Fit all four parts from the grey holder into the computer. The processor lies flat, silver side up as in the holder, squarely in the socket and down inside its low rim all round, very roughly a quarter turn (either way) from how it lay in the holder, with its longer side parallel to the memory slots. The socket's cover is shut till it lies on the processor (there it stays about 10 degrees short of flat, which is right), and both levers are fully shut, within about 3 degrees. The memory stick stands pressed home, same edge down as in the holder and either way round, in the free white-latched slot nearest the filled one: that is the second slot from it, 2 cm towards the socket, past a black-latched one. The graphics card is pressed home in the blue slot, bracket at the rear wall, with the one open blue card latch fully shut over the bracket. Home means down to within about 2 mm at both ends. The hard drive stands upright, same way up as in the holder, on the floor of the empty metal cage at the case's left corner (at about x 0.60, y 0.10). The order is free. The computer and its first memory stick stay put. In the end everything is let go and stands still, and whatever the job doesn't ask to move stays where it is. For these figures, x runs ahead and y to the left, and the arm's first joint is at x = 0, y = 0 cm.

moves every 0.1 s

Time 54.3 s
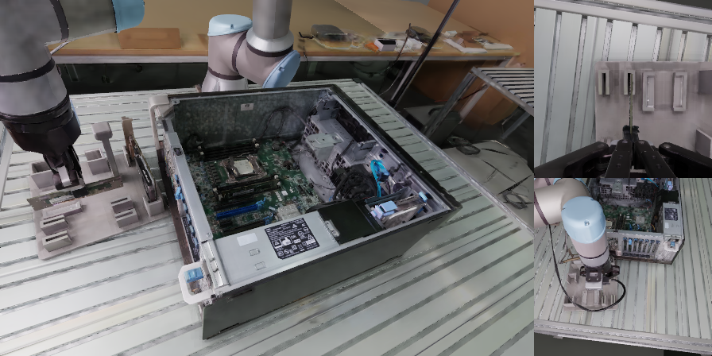C546 R437602324500600501446500584002

R499497500
hold
hold
hold
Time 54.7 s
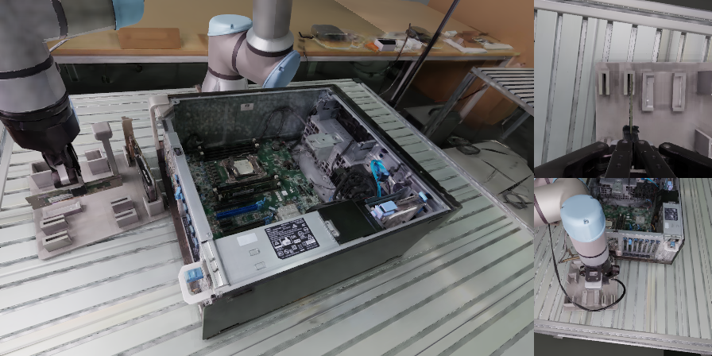C546 R437601324500600500446500584002

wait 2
R500495500
R501489500
R505473501
R510459503
R524442508501501499498
